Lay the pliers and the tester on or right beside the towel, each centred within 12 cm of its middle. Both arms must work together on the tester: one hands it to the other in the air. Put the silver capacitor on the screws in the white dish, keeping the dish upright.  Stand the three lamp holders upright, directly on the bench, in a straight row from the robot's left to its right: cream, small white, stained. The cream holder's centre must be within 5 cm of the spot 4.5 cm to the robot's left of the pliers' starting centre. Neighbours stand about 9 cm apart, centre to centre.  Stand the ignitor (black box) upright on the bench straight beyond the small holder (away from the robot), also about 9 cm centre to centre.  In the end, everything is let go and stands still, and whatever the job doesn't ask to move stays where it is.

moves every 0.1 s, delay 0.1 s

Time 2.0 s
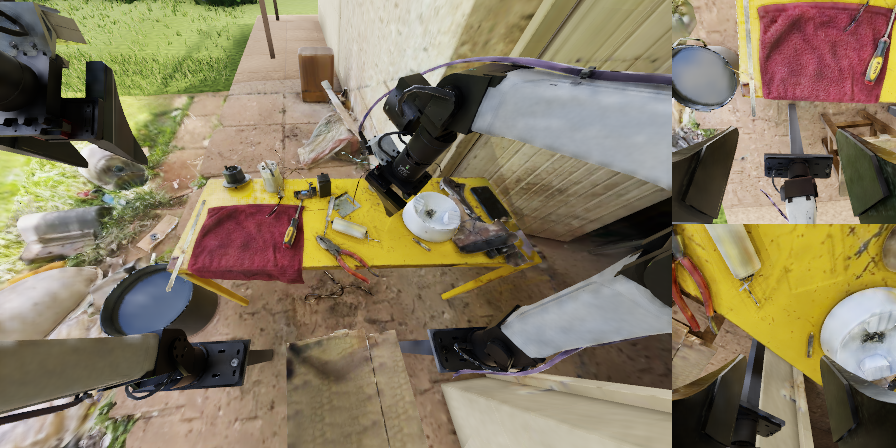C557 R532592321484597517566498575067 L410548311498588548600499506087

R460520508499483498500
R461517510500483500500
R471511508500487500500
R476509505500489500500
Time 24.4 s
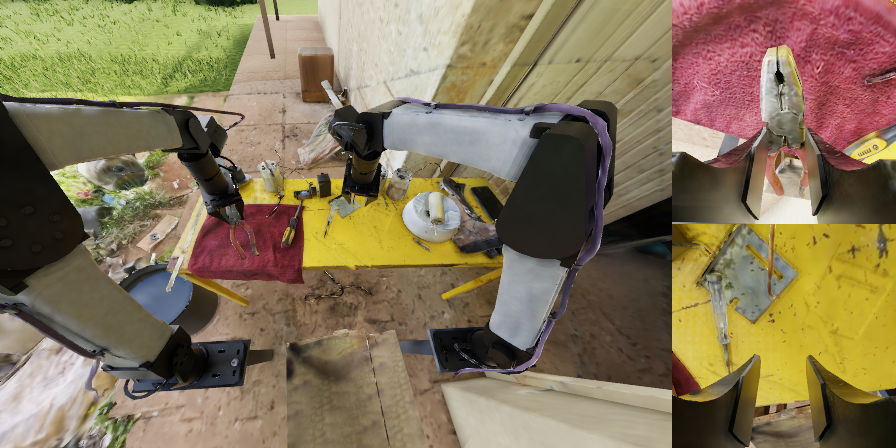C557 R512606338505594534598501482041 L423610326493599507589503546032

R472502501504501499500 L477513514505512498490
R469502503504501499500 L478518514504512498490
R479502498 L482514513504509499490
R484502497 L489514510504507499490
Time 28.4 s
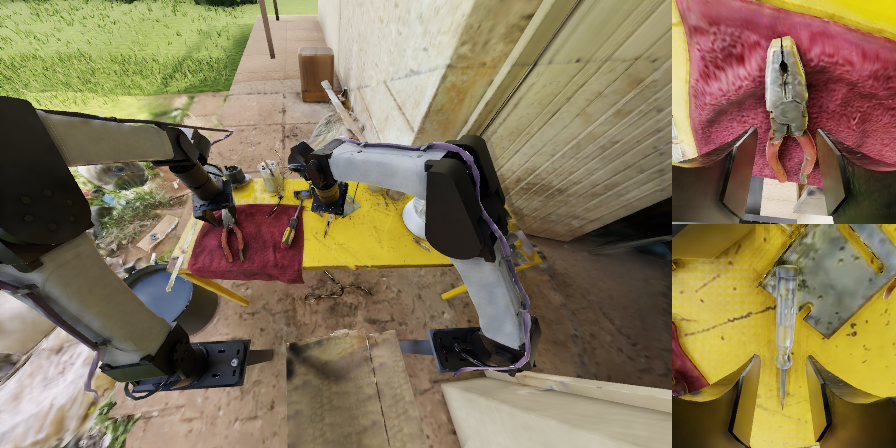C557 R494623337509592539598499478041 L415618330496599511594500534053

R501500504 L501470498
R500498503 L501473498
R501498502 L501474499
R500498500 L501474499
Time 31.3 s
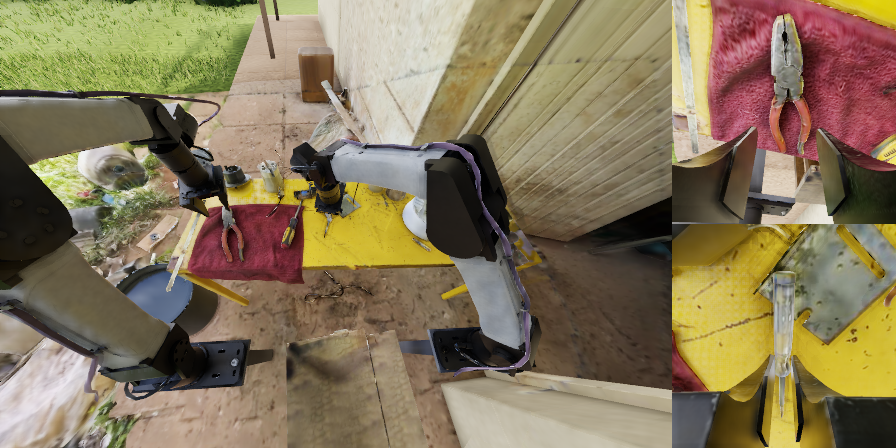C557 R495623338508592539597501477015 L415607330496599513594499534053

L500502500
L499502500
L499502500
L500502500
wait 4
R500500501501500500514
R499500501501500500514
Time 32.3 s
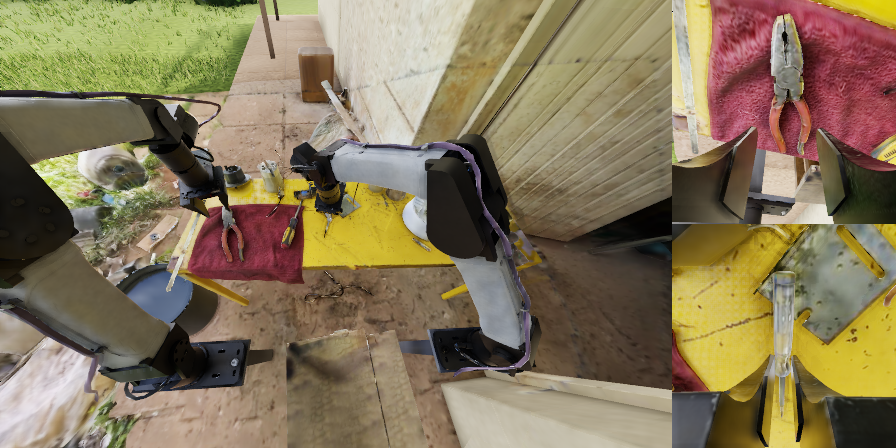C557 R495623338508592539597501477015 L415608330496599512594500534053

R500500501501500500512
hold
hold
hold
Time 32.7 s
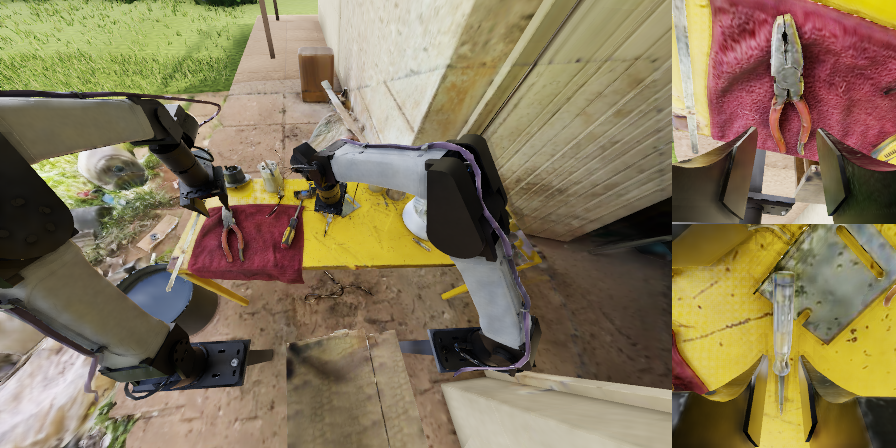C557 R495623339509591540597501477027 L415608330496599512594500534053

R501502499498500500500
R501503499495500501500
R500505498491501502500
R498507497487501503500
R500511496487501502500
R504521491487500499500
R507528486487500497500
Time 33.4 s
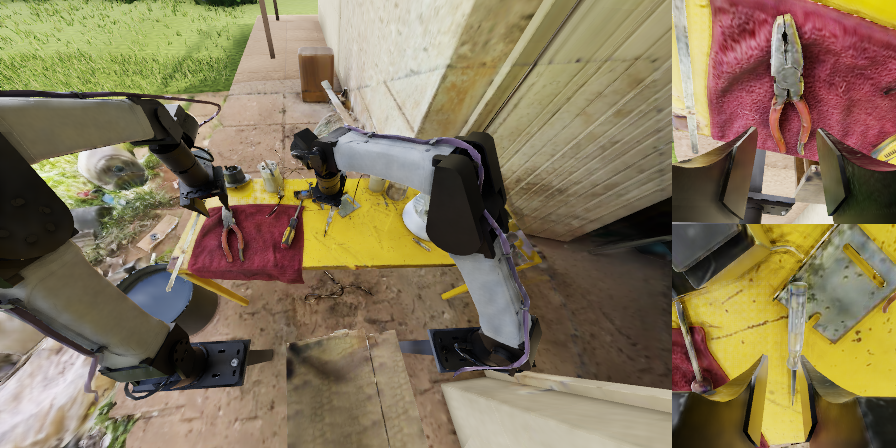C557 R493618342504592538597506476027 L415608330496599512594500534053

R505527486489499497500
R503523489491499498500
R503522490492500498500
R503519492493500498500
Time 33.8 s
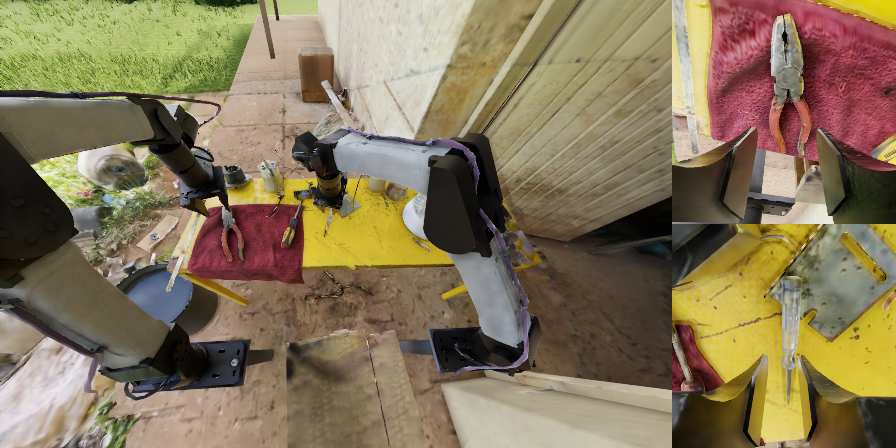C557 R494623339505595532597503476027 L415608330496599512594500534053

R503512495495500498500
R501504498
R500497501
hold
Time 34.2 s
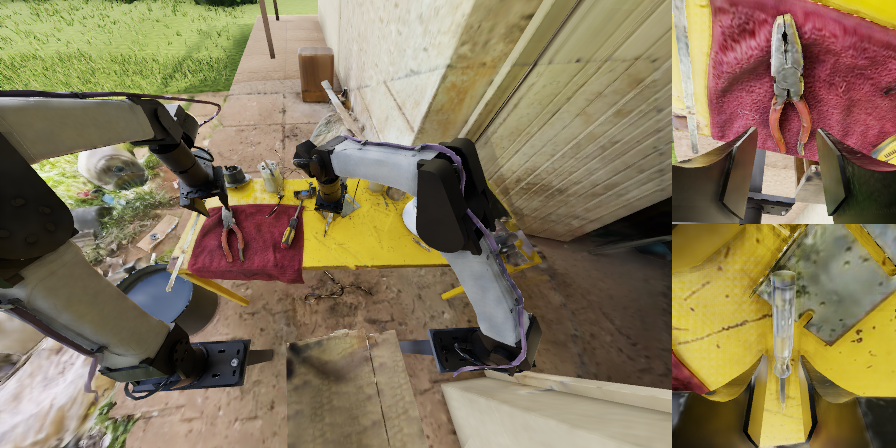C557 R494625338506596529597501476027 L415608330496599512594500534053

hold
hold
hold
R499499501501500501473
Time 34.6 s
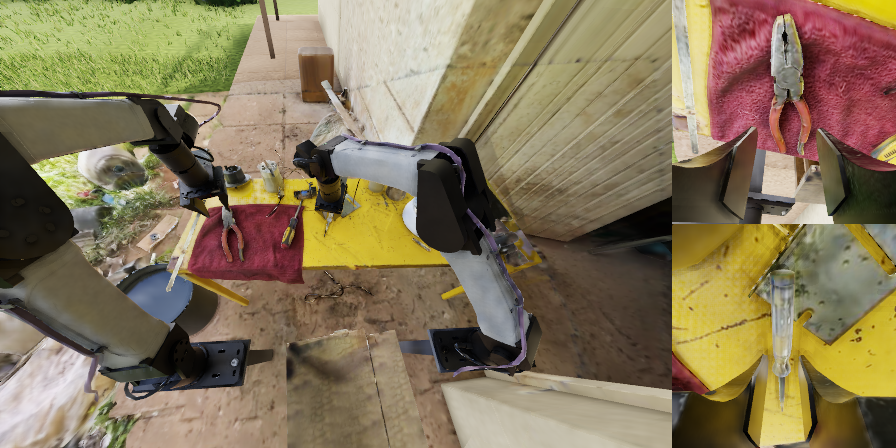C557 R494625338507596528597501476027 L415608330496599512594500534053

R499499501501500501473
R499499501501500501487
R500499501501500500487
R500499501501500500487
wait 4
R500488501 L509497500500501496500
R500477501 L518493500500503492500
R499462499501499503490 L529489501501504488500
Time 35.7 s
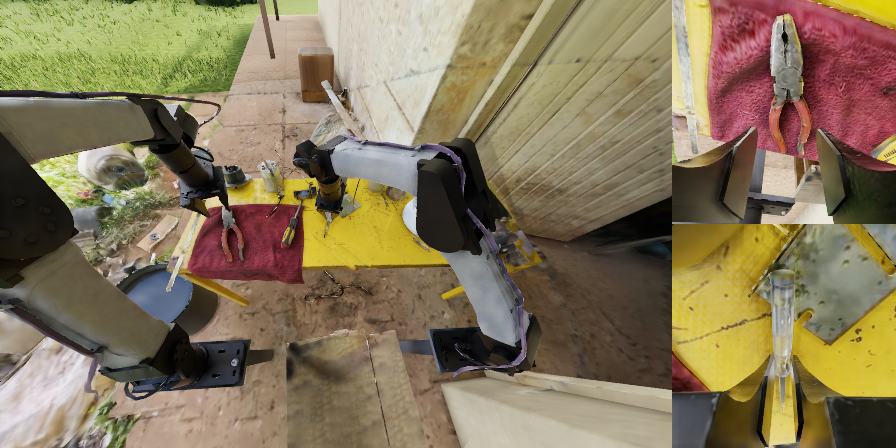C557 R494624338507596528597500476015 L415608330498599512594498534053

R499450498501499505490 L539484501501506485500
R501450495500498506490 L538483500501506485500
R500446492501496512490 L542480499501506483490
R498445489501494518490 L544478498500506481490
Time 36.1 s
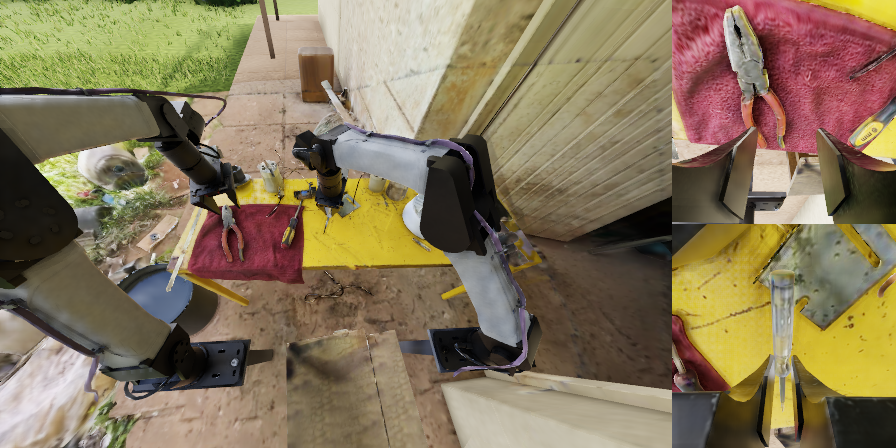C557 R495614337502596528597505476015 L426605331512598514595484528046

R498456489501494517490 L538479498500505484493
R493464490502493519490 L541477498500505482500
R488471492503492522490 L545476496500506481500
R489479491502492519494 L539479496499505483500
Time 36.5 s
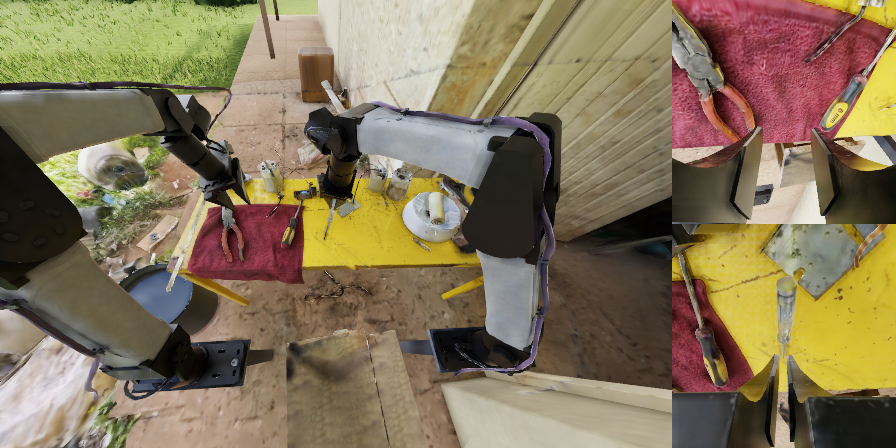C557 R497606332487596526596519479000 L437601332527595514593470522043

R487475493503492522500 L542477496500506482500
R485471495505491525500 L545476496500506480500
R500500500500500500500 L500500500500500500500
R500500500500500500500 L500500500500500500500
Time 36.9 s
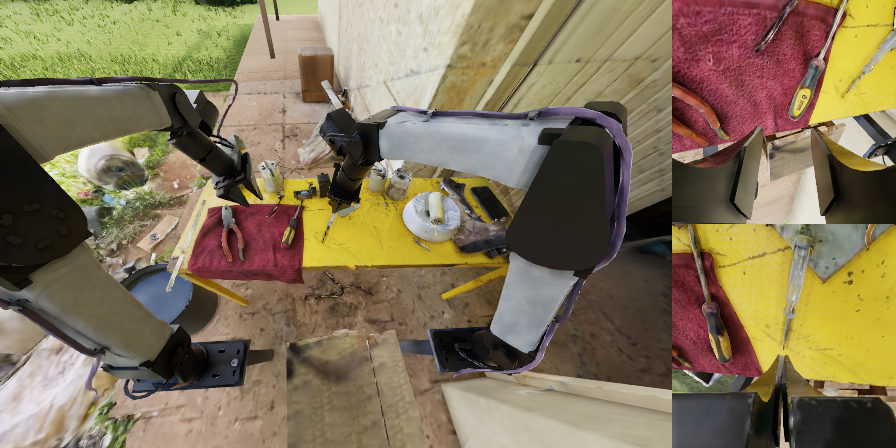C557 R498604330476594525594530481000 L445598332538592514590460517043

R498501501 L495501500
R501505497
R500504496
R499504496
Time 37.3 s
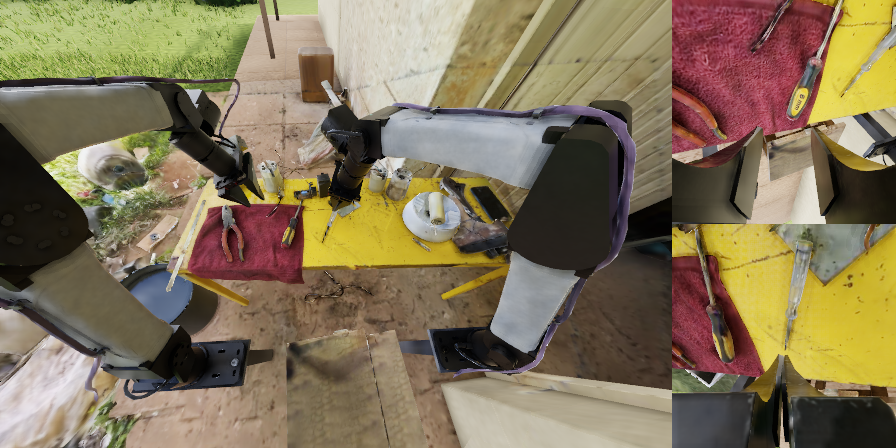C557 R497604331477594526594529481000 L444598332536592514591462517043

R499503496
R498511497498502495533
R497517499497504490533
R496526502495508484524
R494532503493510480500
R497534501494510480500
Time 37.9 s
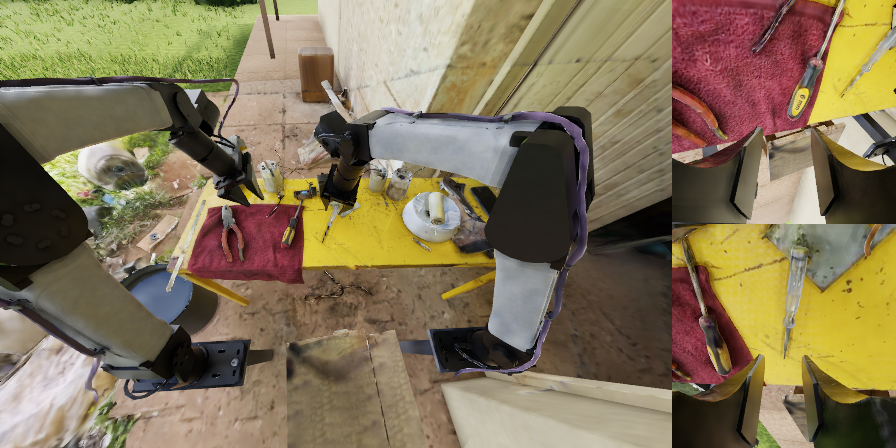C557 R494612333489597524595517475033 L444598332536592514591462518043

R504531498495510482500
R508526497495508484500
R507515498497506489500
R505512499499504492500
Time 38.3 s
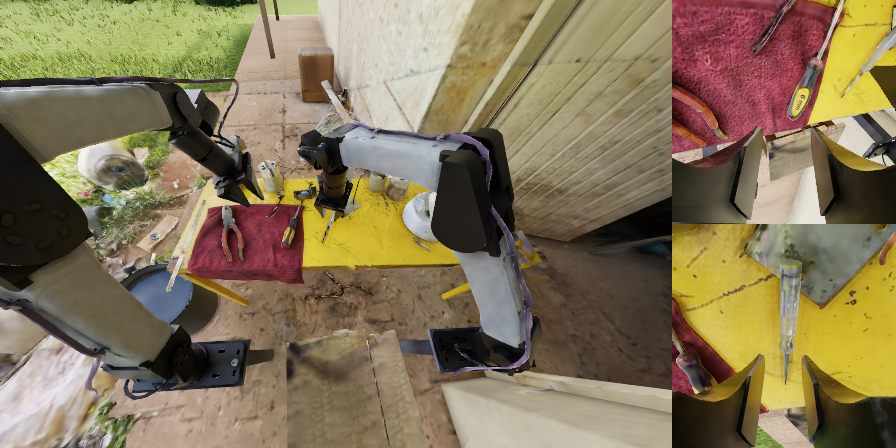C557 R494619334501598520595506468033 L444598332536592514591462518043

R506512497499502494500
R504513497499501495500
R504516497499501496500
R503519497499501496500
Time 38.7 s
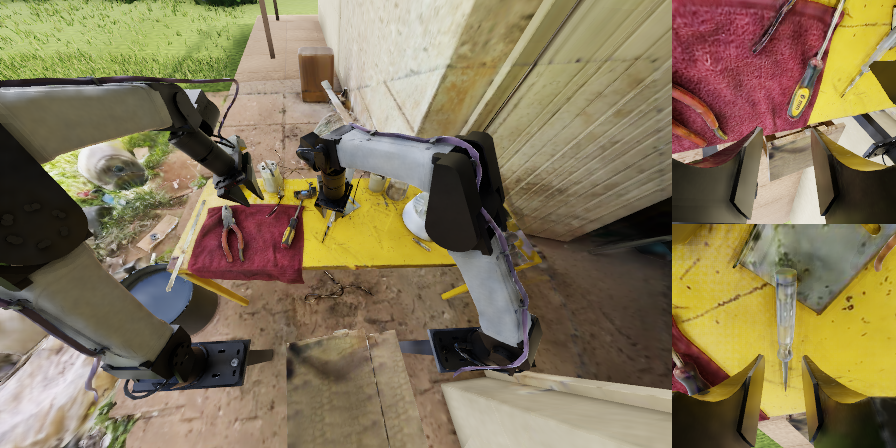C557 R495620334503598520594504467033 L444598332536592514591462518043

R503521497499501496500
R502521499499500496500
R501519500499500497500
R501517500500500497500
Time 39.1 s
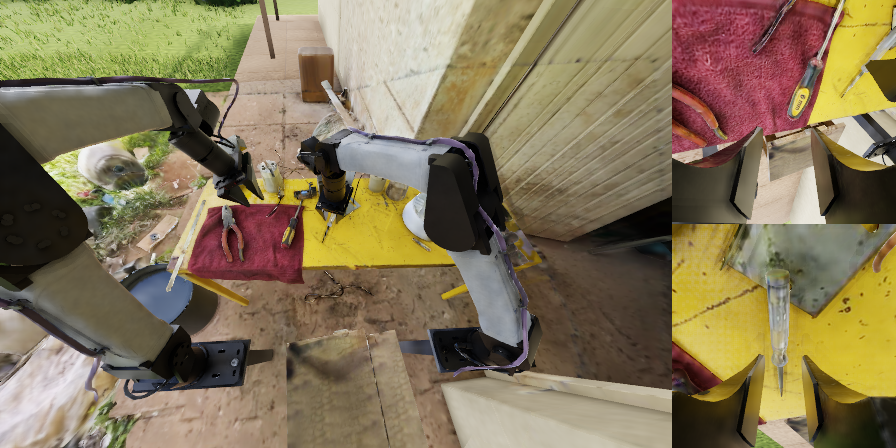C557 R495623333504598519594503466033 L444598332536592514591462518043

R501513499
R501512499
R501510499
R501510500
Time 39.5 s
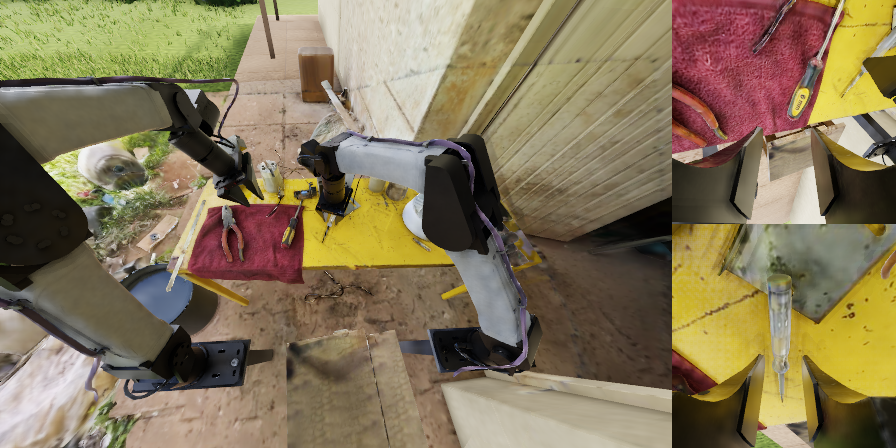C557 R495624334504598519594502466033 L444598332536592514591462518043

R501509499
R501508498
R500504498
R500502499
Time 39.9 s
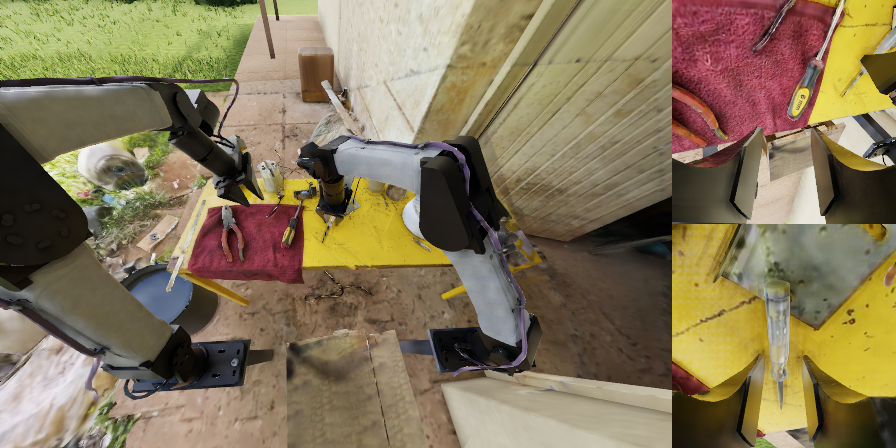C557 R496625334506598520594501467033 L444598332536592514591462518043

R500502499
R500502499
R500502499
R500502499
R500502499
R500502499
R500502499
R500502499
R500502499
R500502499499501500467
R500502499499501500467
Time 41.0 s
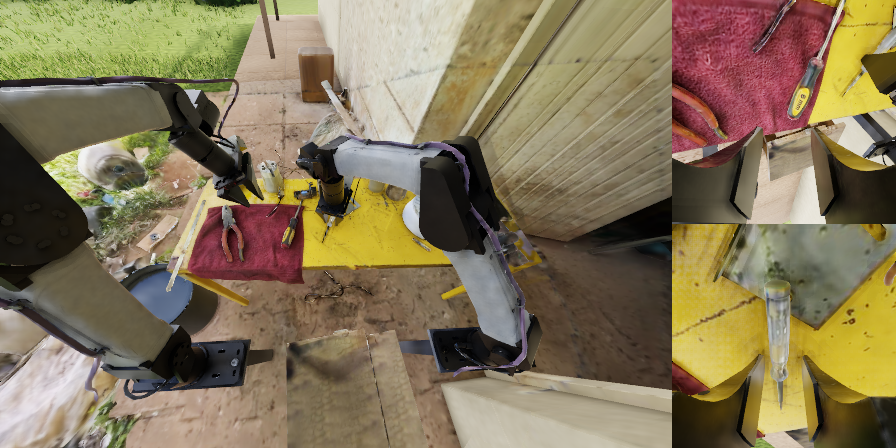C557 R496625333507598520594500466017 L444598332536592514591462518043

R499502499499500500484
R499502499499500500487
R499502499499500500487
R499502499499500500487
